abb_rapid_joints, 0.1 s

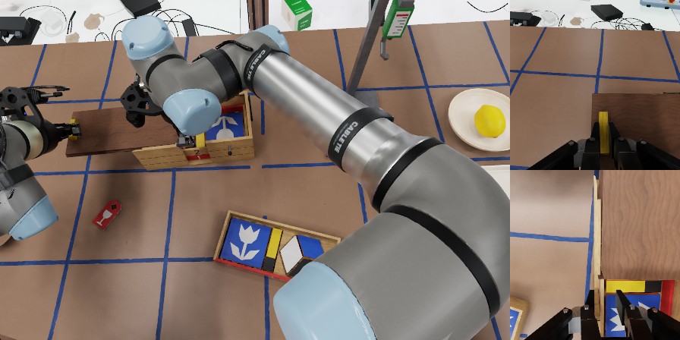R joints 124 -45 60 -106 -91 299, 578 168 118, 0 1 -100, 100 8 0, 29. L joints -63 -106 -129 3 76 17, 610 463 135, 64 5 -77, 8 -100 0, 13. Camera 177 -12 798, 42 4 -91, -2 -100 -5
T_ROB_R: MoveAbsJ [123.8,-44.5,60.0,-106.0,-90.5,298.6], vmax, fine, tool0;
T_ROB_R: g_MoveTo 28.8;
T_ROB_L: MoveAbsJ [-62.9,-106.5,-128.7,3.4,75.6,16.9], vmax, fine, tool0;
T_ROB_L: g_MoveTo 12.6;

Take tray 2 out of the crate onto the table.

T_ROB_R: MoveAbsJ [123.9,-43.8,61.3,-107.9,-90.5,298.7], vmax, fine, tool0;
T_ROB_R: g_MoveTo 28.2;
T_ROB_L: g_MoveTo 0.0;
